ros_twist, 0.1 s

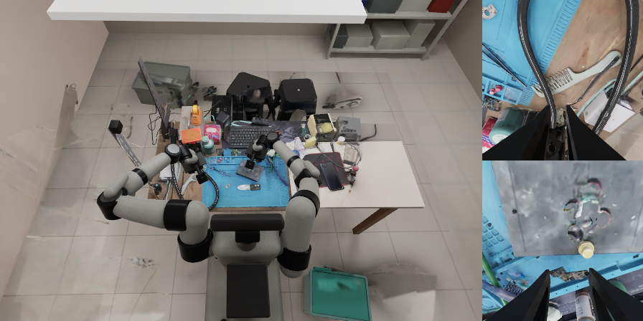R 517 -74 38, 0 0 -100, 41 91 0, 36. L 392 223 161, 8 4 -100, -47 88 0, 15. Camera -186 15 1228, 51 -1 -86, -1 -100 0

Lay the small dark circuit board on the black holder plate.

right_twist: {linear: {x: -0.082, y: 0.058, z: 0.024}, angular: {x: -0.02, y: -0.04, z: -0.05}}
right_gripper: {position: 0.029}
left_twist: {linear: {x: 0.000, y: 0.000, z: 0.000}, angular: {x: 0.00, y: 0.00, z: 0.00}}
left_gripper: {position: 0.017}
